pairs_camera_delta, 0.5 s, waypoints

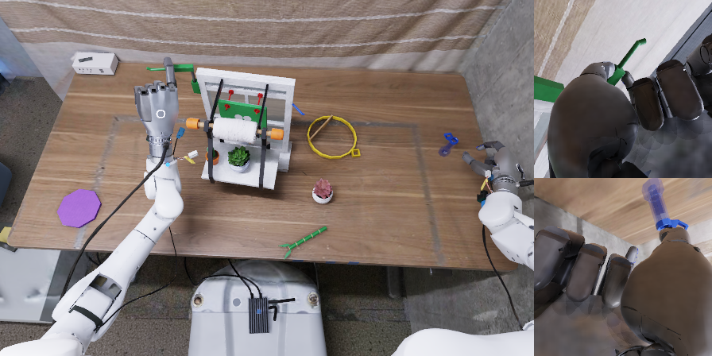R 605 -77 983, -26 -32 91, -93 32 -16, 37, tips -37 -142 234, -34 -186 235, -14 -149 135, 6 -152 126, 27 -155 120. L -239 -264 808, -16 -89 42, -5 -42 -91, 13, tips -37 155 228, -38 174 228, -9 138 133, 10 140 129, 36 142 125. Camera 947, 0 -45 -89

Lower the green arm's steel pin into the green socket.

R: grip=+2 thumb thumb_x=+0 thumb_y=+0 thumb_z=+0 index index_x=+0 index_y=+0 index_z=+0 middle middle_x=+0 middle_y=+0 middle_z=+0 little little_x=+0 little_y=+0 little_z=+0 | L: position x=+0 y=+3 z=+6 rotation rx=+0.0 ry=+0.1 rz=-0.2 grip=-13 thumb thumb_x=+0 thumb_y=+0 thumb_z=+0
